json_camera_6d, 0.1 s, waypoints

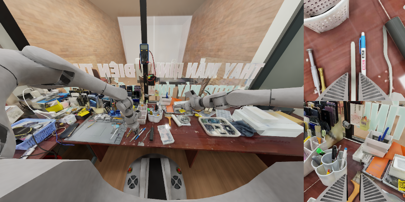R 210 46 739, -42 16 89, 86 -26 45, 26. L -128 276 721, 10 78 62, 85 26 -46, 18. Base. Camera 618, 0 -86 -50
{"right": {"position": [0.210, 0.046, 0.739], "rotation": [-0.302, -0.953, 0.023, 0.856, -0.260, 0.447], "gripper": 0.026}, "left": {"position": [-0.128, 0.276, 0.721], "rotation": [0.518, -0.574, 0.634, 0.850, 0.263, -0.457], "gripper": 0.018}, "base": [0.000, 0.000, 0.000]}

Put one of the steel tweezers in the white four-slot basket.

{"right": {"position": [0.210, 0.047, 0.739], "rotation": [-0.302, -0.953, 0.023, 0.855, -0.260, 0.449], "gripper": 0.026}, "left": {"position": [-0.128, 0.276, 0.721], "rotation": [0.518, -0.575, 0.634, 0.850, 0.263, -0.456], "gripper": 0.018}, "base": [0.000, 0.000, 0.001]}
